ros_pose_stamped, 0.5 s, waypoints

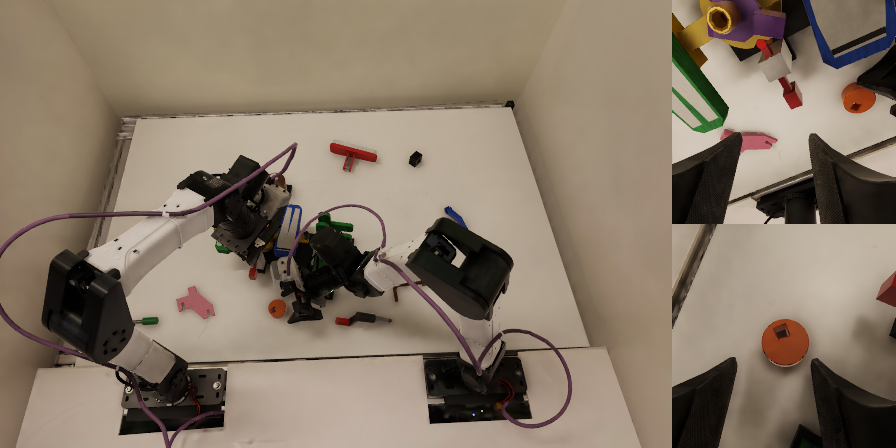R 161 79 31, -24 86 -45, 97 26 -1, 59. L 249 162 125, 19 -10 -98, -62 -79 -4, 54. Camera -169 -24 945, 51 -1 -86, -4 -100 -1
right_pose: {position: {x: 0.1605, y: 0.0788, z: 0.0307}, orientation: {x: -0.520, y: -0.675, z: -0.316, w: 0.418}}
right_gripper: {position: 0.0594}
left_pose: {position: {x: 0.2493, y: 0.1619, z: 0.1254}, orientation: {x: 0.939, y: -0.326, z: 0.107, w: 0.016}}
left_gripper: {position: 0.0541}

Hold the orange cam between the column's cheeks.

right_pose: {position: {x: 0.1645, y: 0.1022, z: 0.0214}, orientation: {x: -0.529, y: -0.667, z: -0.336, w: 0.405}}
right_gripper: {position: 0.0598}
left_pose: {position: {x: 0.2493, y: 0.1619, z: 0.1246}, orientation: {x: 0.939, y: -0.326, z: 0.106, w: 0.016}}
left_gripper: {position: 0.0549}
